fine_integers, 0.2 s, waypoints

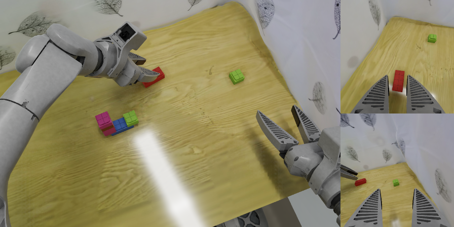R 412 -244 130, 89 -1 -46, -10 -98 -16, 83. L 654 7 68, 23 -50 -84, -92 -39 -2, 48. Camera 234 78 831, 34 -11 -93, -30 -95 0
41241,-24390,12959,-25965,2557,-15848,8342,65407,723,6812,22955,-15217,6946,4789

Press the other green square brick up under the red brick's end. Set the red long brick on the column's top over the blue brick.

47691,-23731,9790,-26614,1640,-15939,6630,64950,936,6764,24396,-13740,7227,4880
